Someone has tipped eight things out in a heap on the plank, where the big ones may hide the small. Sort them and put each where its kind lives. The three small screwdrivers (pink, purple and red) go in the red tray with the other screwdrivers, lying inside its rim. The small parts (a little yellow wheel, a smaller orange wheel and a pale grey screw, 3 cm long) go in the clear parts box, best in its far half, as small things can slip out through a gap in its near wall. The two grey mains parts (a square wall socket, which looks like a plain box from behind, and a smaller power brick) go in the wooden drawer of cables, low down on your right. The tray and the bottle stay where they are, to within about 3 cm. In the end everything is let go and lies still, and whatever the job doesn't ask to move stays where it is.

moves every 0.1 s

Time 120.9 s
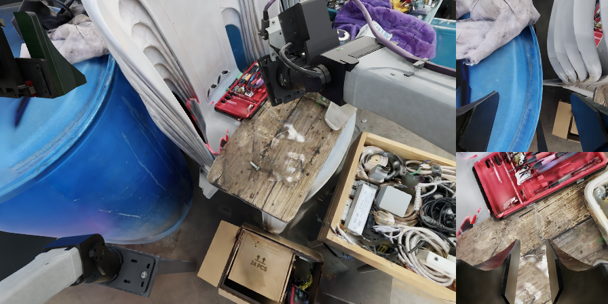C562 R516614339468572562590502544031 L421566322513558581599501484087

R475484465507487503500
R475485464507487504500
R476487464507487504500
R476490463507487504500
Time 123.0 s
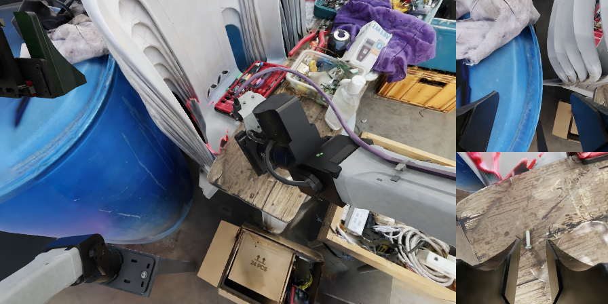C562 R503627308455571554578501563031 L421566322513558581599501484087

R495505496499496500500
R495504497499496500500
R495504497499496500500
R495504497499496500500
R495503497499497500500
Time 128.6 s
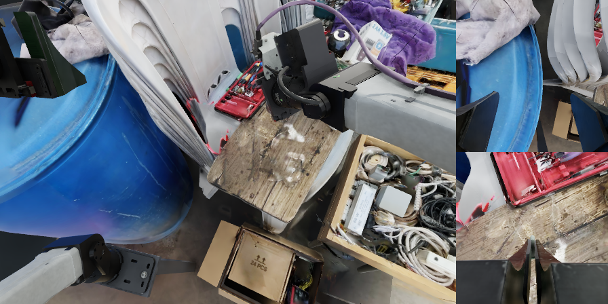C562 R513616333463570561587502550004 L421566322513558581599501484087

R521496524498508499496
R524492532499510499496
R522492526500509499496
R524494527500509499496
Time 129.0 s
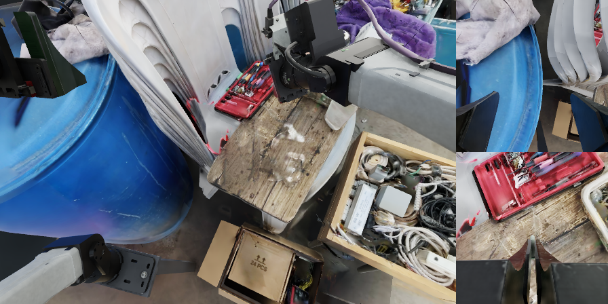C562 R518613342468570564590503543004 L421566322513558581599501484087

R526496528500509499496
R529496535500510499496
R525498527500508499496
R526500527500508498496
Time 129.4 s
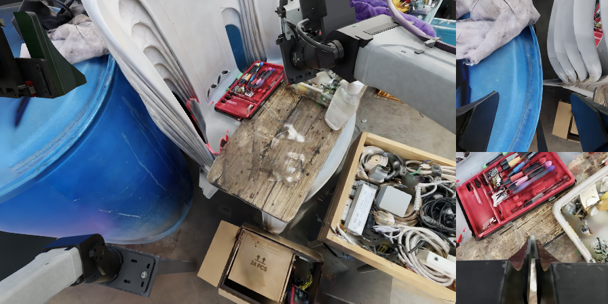C562 R524611352472569567593503536004 L421566322513558581599501484087

R526503528499507498496
R528503535500508499496
R526505527500507498496
R528508525500507499496
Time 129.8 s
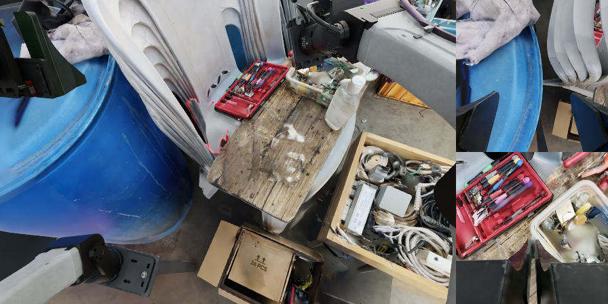C562 R531611362476569569595503530004 L421566322513558581599501484087

R526509527501506499496
R525509531503506499496
R525513529502506499496
R522516522501505499496
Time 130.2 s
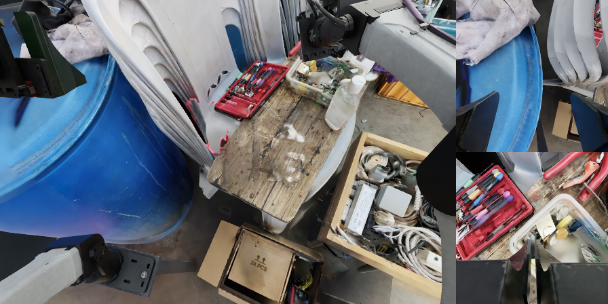C562 R537614371480567571597503525004 L421566322513558581599501484087

R517514518501504499496
R514512515501503499496
R511507512501503499496
R510508509
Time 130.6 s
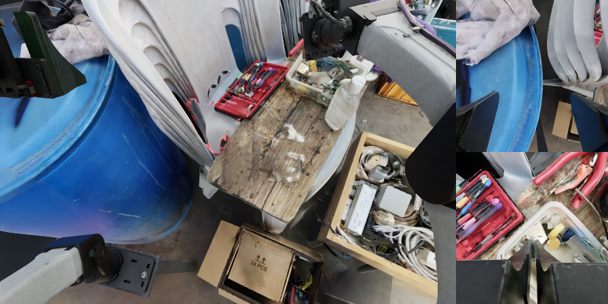C562 R539617375481567572597503523004 L421566322513558581599501484087

R509509506
R508511505
R508513506500502499496
R508514506
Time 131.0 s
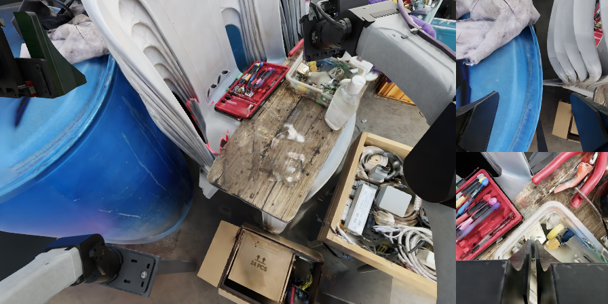C562 R540619375481568571597503523004 L421566322513558581599501484087

R509514507500502499496
R508510507
R508506507
R507502507
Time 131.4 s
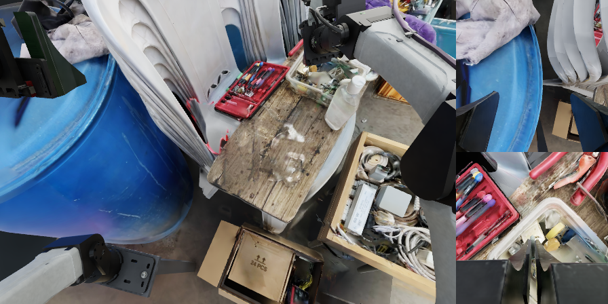C562 R541623375482569570597503522004 L421566322513558581599501484087

R506499507
R506499507
R506499507
R505500506
R504499506
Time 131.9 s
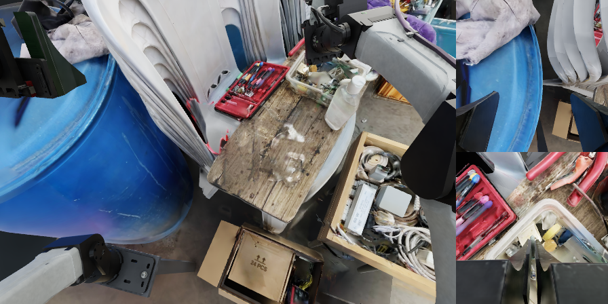C562 R542623376483569570598503521004 L421566322513558581599501484087

R502499504
R500498503
R500498502
hold
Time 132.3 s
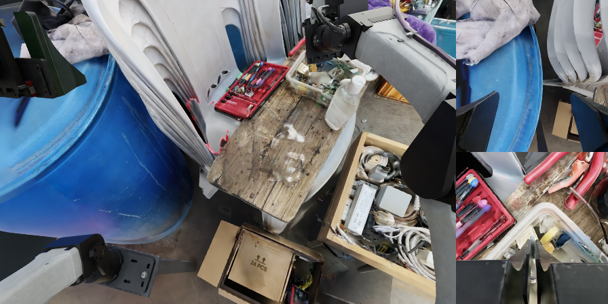C562 R542622377483568572598503521004 L421566322513558581599501484087

hold
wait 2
R499500499499500500514
R499500499499500500512
R499500499499500500510
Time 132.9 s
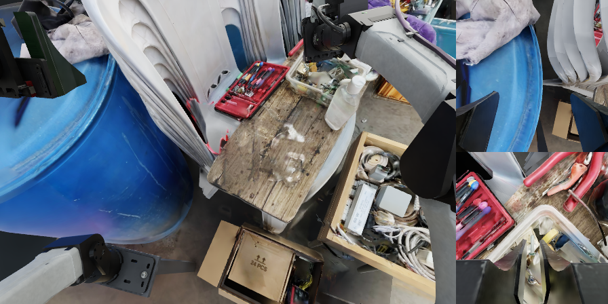C562 R542622378483567572598502521015 L421566322513558581599501484087

R500502498
R500504497
R500504497
R500504496
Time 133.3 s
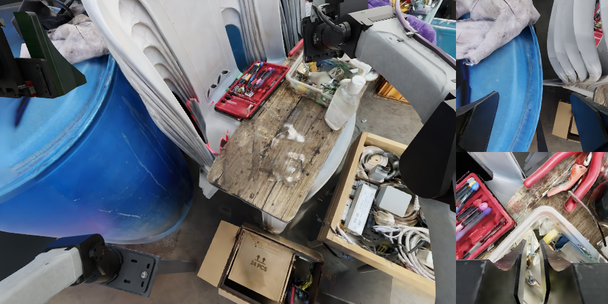C562 R542622378483567572598502521015 L421566322513558581599501484087

R500503497
R499493495500500500500
R498482494502499500500
R495469488503499500500
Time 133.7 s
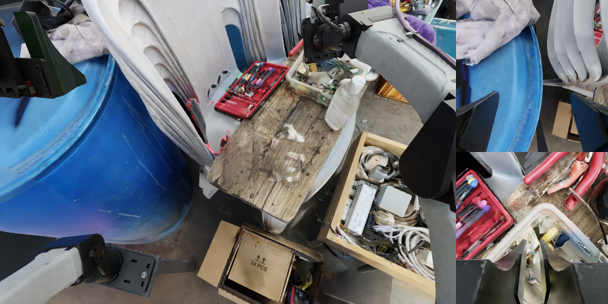C562 R542623377483568571598502521015 L421566322513558581599501484087

R493456481504498500500
R492443477506498501500
R489431477508497502500
R487434478509497502500
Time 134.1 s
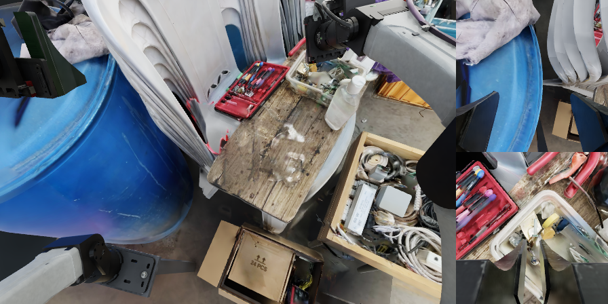C562 R542615371483568571598502521015 L421566322513558581599501484087

R488445479507497501500
R491464483504498501500
R495475489503498501500
R498481491
